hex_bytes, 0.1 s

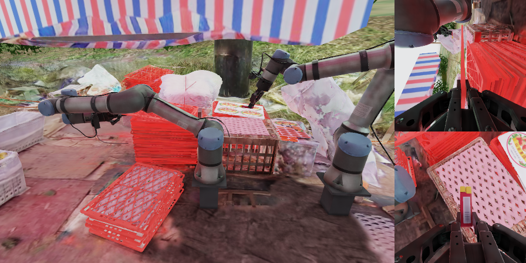R 311 325 1158, -35 91 22, 58 3 82, 23. L -429 381 1177, 96 0 27, -3 99 10, 9. Camera 791, 0 39 92, 100 0 0

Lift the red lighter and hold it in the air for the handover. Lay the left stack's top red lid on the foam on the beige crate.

8A88007C783E835759FF6800800800800800800FFF
